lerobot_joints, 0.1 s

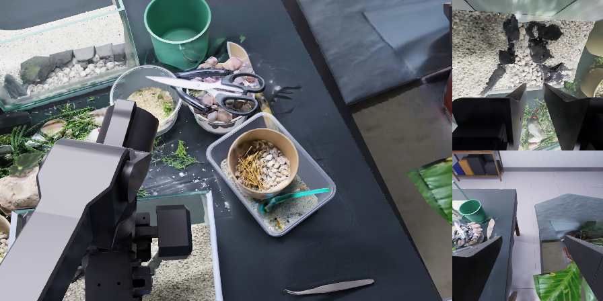R joints 1 70 73 -43 1 1, 355 -307 280, 77 0 -64, -1 -100 0, 86. L joints -30 104 77 -66 -10 164, 293 177 73, 5 17 -98, 24 95 18, 22. Camera 90 96 718, 40 -15 -91, -35 -94 0
{"right_j1.pos": 1.0, "right_j2.pos": 69.6, "right_j3.pos": 73.0, "right_j4.pos": -42.8, "right_j5.pos": 1.0, "right_j6.pos": 1.0, "right_grip.pos": 100, "left_j1.pos": -29.9, "left_j2.pos": 104.3, "left_j3.pos": 77.3, "left_j4.pos": -65.8, "left_j5.pos": -10.1, "left_j6.pos": 164.2, "left_grip.pos": 26}

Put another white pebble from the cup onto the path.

{"right_j1.pos": 1.0, "right_j2.pos": 69.6, "right_j3.pos": 73.0, "right_j4.pos": -42.8, "right_j5.pos": 1.0, "right_j6.pos": 1.0, "right_grip.pos": 100, "left_j1.pos": -30.0, "left_j2.pos": 103.1, "left_j3.pos": 79.3, "left_j4.pos": -68.9, "left_j5.pos": -10.1, "left_j6.pos": 164.0, "left_grip.pos": 26}
